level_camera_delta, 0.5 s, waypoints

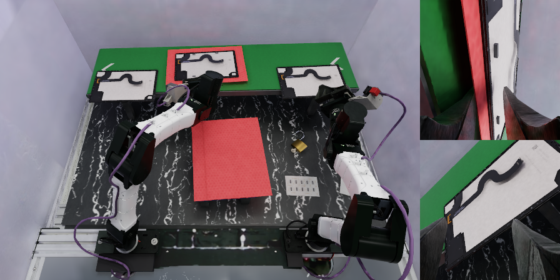R 365 689 585, 22 2 97, 73 66 -18, 59. L -45 742 702, -28 35 90, 2 -93 36, 22. Camera 952, -2 86 51, 100 3 0

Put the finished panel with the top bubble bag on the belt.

R500500500500500500499 L507498456479505496501
